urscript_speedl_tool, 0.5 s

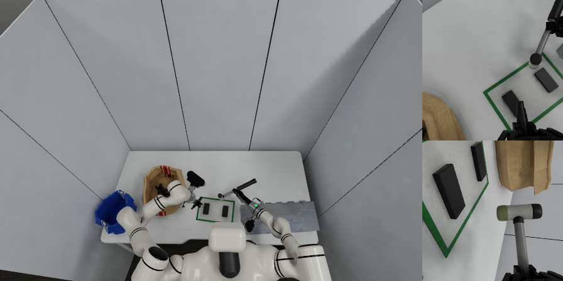R 97 1357 529, -60 34 72, -28 -94 21, 13. L -105 1281 441, 17 97 19, 77 -1 -64, 15. Camera 1459, -2 84 54, 100 3 0

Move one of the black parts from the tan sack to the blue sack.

speedl(in_tool([0.002, 0.000, 0.000, 0.00, 0.00, 0.00]), a=5) # right
rq_move(255) # right
speedl(in_tool([-0.165, -0.205, -0.098, 0.17, -0.04, -0.64]), a=5) # left
rq_move(211) # left
